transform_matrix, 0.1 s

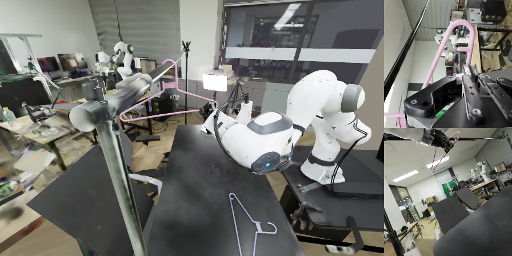R 717 185 566, 42 -91 -1, -2 1 -100, 6. Camera 722 781 817, 6 -87 -48, -100 -6 0
matrix: -0.905 -0.024 0.424 0.717 -0.425 0.005 -0.905 0.185 0.020 -1.000 -0.015 0.566; gripper: 0.006

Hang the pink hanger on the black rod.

matrix: -0.897 -0.006 0.442 0.721 -0.442 -0.010 -0.897 0.186 0.010 -1.000 0.006 0.567; gripper: 0.000
